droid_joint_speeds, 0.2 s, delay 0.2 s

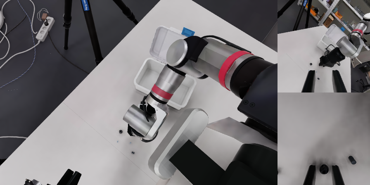R joints -65 -30 98 -87 135 -57 -124, 212 -78 16, 1 0 -100, -82 -58 0, 27. L joints -9 74 -30 -102 -18 -44 -7, 276 184 272, 26 -92 -30, -69 -40 61, 28. Camera 151 19 940, 19 -24 -95, -78 -62 0

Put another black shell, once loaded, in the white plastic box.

[0.01, 0.01, 0.00, 0.00, 0.04, -0.01, 0.04, 0.90, 0.00, 0.00, 0.00, 0.00, 0.00, 0.00, 0.00, 0.68]
